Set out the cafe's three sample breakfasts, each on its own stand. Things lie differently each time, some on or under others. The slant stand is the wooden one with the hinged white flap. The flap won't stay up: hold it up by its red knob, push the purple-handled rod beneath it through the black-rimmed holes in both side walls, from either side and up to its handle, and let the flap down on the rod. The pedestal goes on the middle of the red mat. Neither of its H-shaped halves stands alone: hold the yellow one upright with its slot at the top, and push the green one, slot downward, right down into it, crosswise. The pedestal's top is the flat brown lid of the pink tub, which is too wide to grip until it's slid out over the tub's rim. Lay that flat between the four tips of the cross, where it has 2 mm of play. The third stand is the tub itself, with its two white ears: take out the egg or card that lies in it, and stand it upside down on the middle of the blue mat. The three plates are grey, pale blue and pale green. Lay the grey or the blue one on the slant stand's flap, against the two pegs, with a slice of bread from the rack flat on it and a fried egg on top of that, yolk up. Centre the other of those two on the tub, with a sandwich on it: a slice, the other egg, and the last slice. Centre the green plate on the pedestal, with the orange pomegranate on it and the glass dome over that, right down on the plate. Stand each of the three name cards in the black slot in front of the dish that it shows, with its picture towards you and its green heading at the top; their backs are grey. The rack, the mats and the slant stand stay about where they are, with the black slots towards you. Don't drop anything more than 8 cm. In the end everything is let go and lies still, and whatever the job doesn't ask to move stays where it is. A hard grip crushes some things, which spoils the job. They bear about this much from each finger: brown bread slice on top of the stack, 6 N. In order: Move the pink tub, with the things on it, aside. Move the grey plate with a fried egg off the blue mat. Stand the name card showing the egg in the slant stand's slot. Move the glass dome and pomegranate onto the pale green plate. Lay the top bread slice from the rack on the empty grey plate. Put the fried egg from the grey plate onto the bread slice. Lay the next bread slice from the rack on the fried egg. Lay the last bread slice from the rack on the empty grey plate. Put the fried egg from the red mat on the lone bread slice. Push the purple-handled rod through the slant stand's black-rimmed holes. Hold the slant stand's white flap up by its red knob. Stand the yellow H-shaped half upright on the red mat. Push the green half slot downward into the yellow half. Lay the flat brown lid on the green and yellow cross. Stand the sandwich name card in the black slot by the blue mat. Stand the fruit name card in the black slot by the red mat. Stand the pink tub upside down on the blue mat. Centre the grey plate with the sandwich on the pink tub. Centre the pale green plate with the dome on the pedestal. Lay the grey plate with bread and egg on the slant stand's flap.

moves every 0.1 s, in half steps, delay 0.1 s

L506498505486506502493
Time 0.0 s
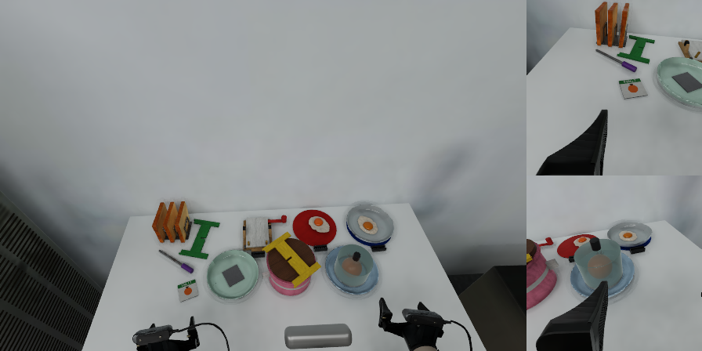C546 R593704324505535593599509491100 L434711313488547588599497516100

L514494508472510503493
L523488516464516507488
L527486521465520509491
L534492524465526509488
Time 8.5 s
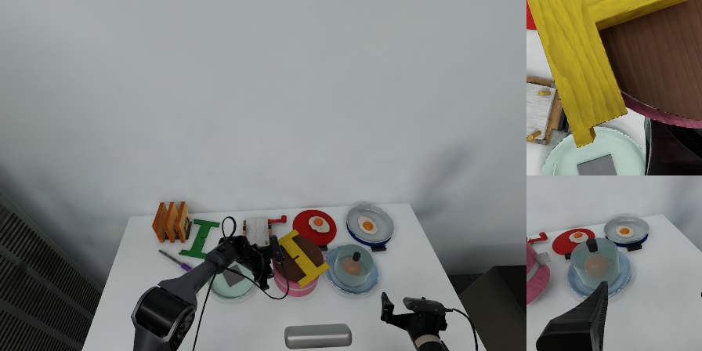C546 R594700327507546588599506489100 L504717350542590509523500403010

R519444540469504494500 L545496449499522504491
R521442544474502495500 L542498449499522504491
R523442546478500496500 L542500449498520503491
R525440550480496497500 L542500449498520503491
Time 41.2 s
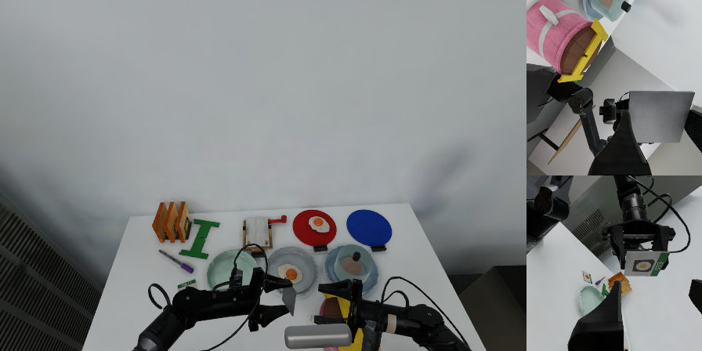C546 R528666309402503522511419557073 L513667313594528521511420559059

R494508508485500496500 L471492498512504504490
R488516516472502493500 L444482494523510510490
R489516517474502495500 L449482491523510510490
R488526521469504491505 L458486485529516512490
R484534523465504490505 L463490489535518514490
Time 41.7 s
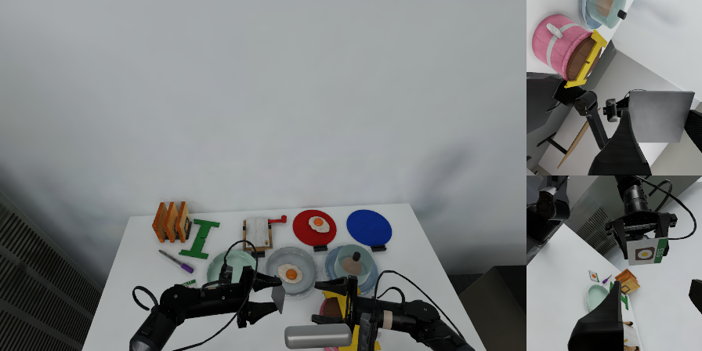C546 R527668311403508521509425566074 L506666314593530521515416552059

R482542526457506487500 L465494496540520516490
R481546531454506487500 L471496498542520518490
R475548532454506487500 L478502498544520519490
R471550531454506487500 L483508502541520519490
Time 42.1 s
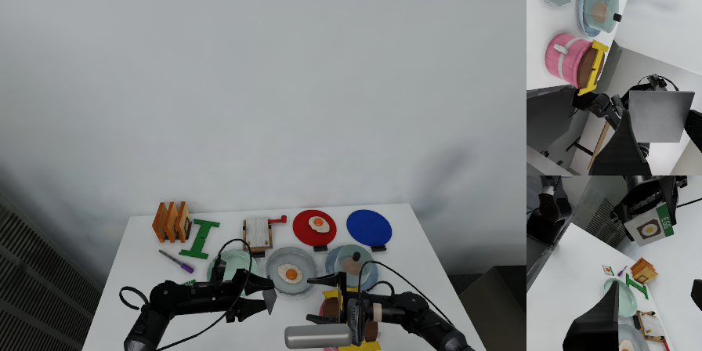C546 R524674316404519520505441581077 L501666314592533518526409533059

R478534521469506491500 L489514507541520519490
R491518511484504495500 L494518508541520519490
R498506503 L499524512541520519490
L502526514541518519490
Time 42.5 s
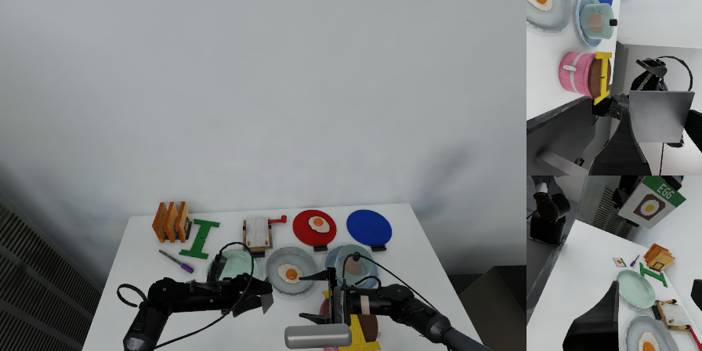C546 R521680319405527518505455589077 L499668314591538517537408508059

L508530519541518519490
L513536523541516519490
L520544526541516519490
L526550525539514518490
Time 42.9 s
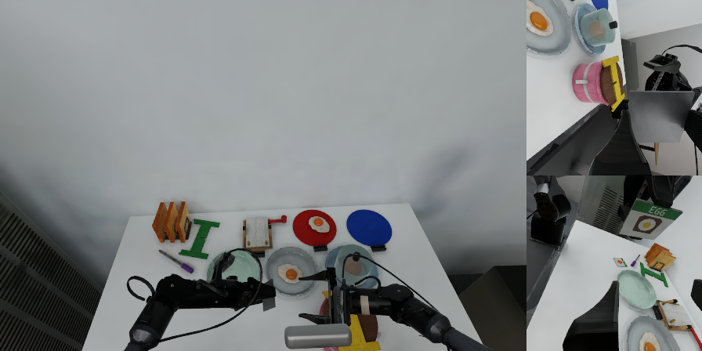C546 R521680319405527518505456590077 L501673317589543516545412484059

L518538519526510513490
L520534516519506508490
L522528514512504504490
L524528511510504503490
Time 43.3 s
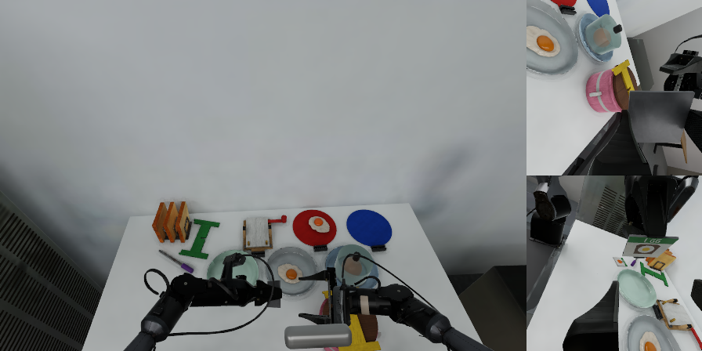C546 R521680319405527518505456590077 L505680320587547517550419468059

L519524512508502503490
L515520510506502502490
L514516508506502502490
L512516507
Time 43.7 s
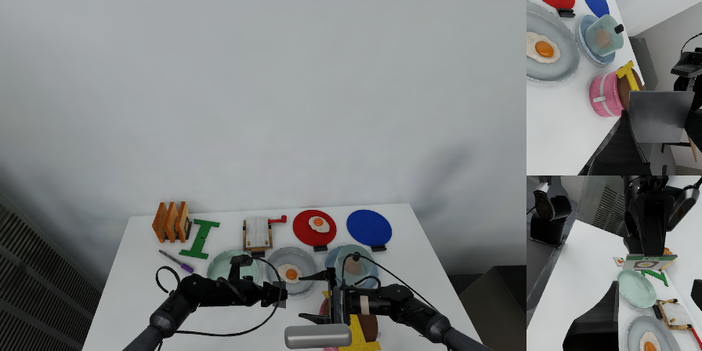C546 R521680319405527518505456590077 L508683321586547518550422463059

L512514507503500502490
L511516506503500502490
L509512505
L505508504
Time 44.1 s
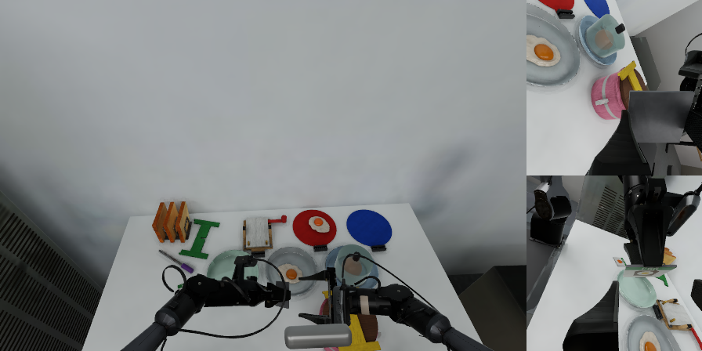C546 R521680319405527518505456590077 L510686322586548518551423461059

L503504502
hold
hold
hold
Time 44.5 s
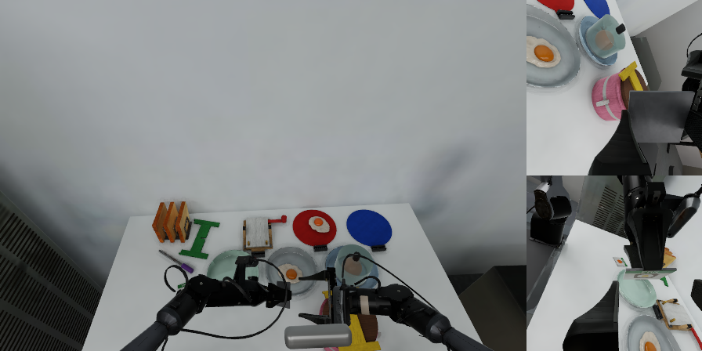C546 R521680319405527518505456590077 L511686323586548519551424460059

hold
R485500503
R471502508503502500500
R466504511
R477502513
R481502511
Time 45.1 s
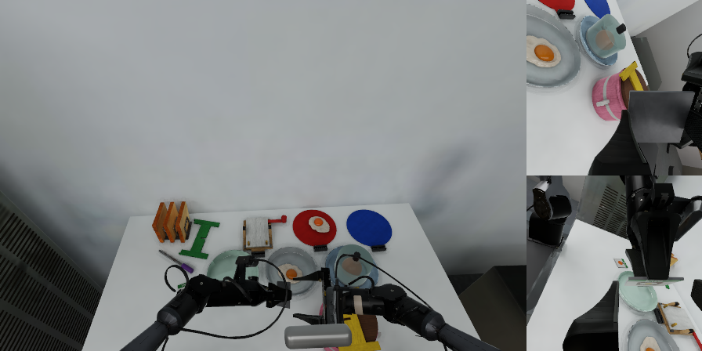C546 R517680319406528518504455589077 L511686323586548518551424460059

R480502510
R478504508
R483504509
R484504508
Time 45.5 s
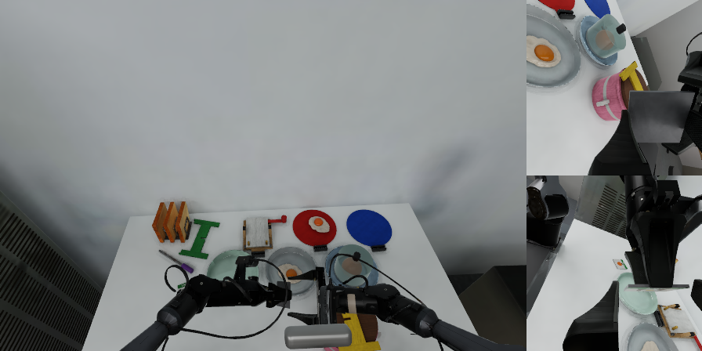C546 R513681320406528519505455589077 L511686323586548518551424460059

R484504508
R484504508
R489502507
R493502505
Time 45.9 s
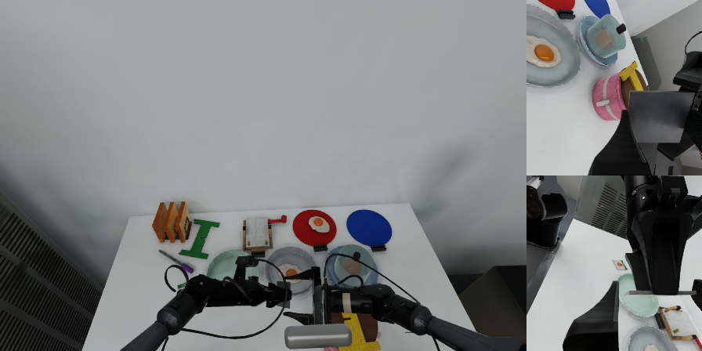C546 R511682321406528519505455589077 L511686323586548518551424460059

R496500505
R499500504
R499500504
R499500504
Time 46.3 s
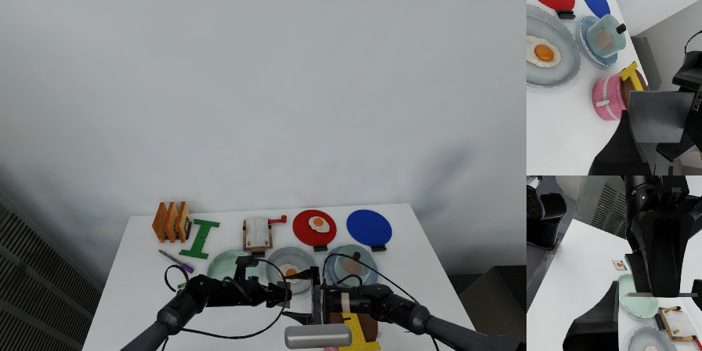C546 R511682321406528519505455589077 L511686323586548518551424460059

R499500504499502502460
R500500503499502502460
R499500502500502500460
R500500500500500500460
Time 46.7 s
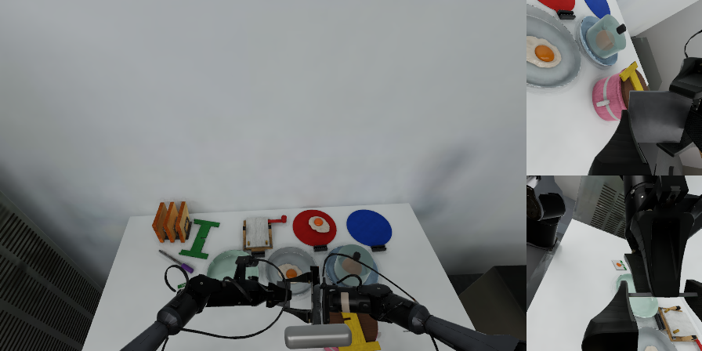C546 R510682321406527519505455589061 L511686323586548519551424460059

R500500500499500502460
R500500500499500502460
hold
hold
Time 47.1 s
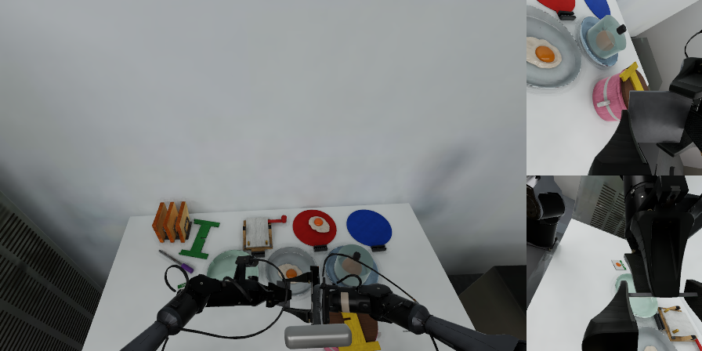C546 R510682321406527520505455589061 L511686323586548519551424460059

hold
hold
L500500497500502500516
L500500497500502500516
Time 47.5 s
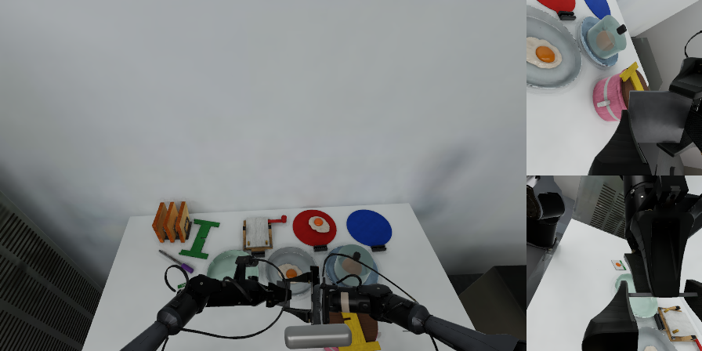C546 R510682321406527520506455589061 L511686323586548519551424460060

L500500500500502500513
hold
hold
hold
